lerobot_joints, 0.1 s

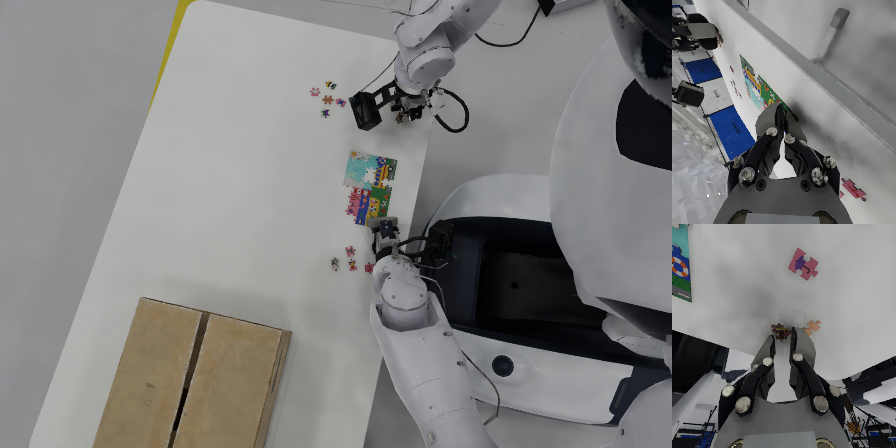R joints -37 -31 13 -102 -27 22 55, 243 -284 13, -2 1 -100, 43 -90 -2, 18. L joints 46 -58 -13 -85 162 -11 11, 260 -45 11, 19 -75 -64, -15 62 -77, 0. Camera 310 204 968, 4 -23 -97, -99 -16 0
{"right_j1.pos": -37.0, "right_j2.pos": -30.8, "right_j3.pos": 12.7, "right_j4.pos": -102.4, "right_j5.pos": -27.4, "right_j6.pos": 21.6, "right_j7.pos": 55.1, "right_grip.pos": 17, "left_j1.pos": 45.6, "left_j2.pos": -58.4, "left_j3.pos": -12.8, "left_j4.pos": -85.0, "left_j5.pos": 161.7, "left_j6.pos": -11.4, "left_j7.pos": 11.2, "left_grip.pos": 0}

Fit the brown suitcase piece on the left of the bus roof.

{"right_j1.pos": -37.0, "right_j2.pos": -30.8, "right_j3.pos": 12.7, "right_j4.pos": -102.5, "right_j5.pos": -27.4, "right_j6.pos": 21.6, "right_j7.pos": 55.2, "right_grip.pos": 18, "left_j1.pos": 45.8, "left_j2.pos": -58.3, "left_j3.pos": -12.7, "left_j4.pos": -84.7, "left_j5.pos": 161.7, "left_j6.pos": -11.9, "left_j7.pos": 11.1, "left_grip.pos": 0}
